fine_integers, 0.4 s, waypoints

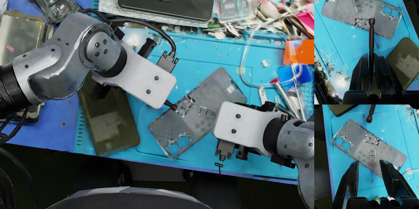R 141 -111 45, 15 55 -82, 96 -28 -1, 33. L 191 12 48, -29 -41 -86, -85 52 4, 9. Camera 153 5 697, 2 -2 -100, 2 -100 2
14117,-11058,4543,-21515,-16151,-6736,3302,19068,1176,4829,13114,-23014,3063,891

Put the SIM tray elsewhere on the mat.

15076,-10439,4487,-21591,-16497,-6261,3400,19067,1183,4827,13115,-23014,3061,150
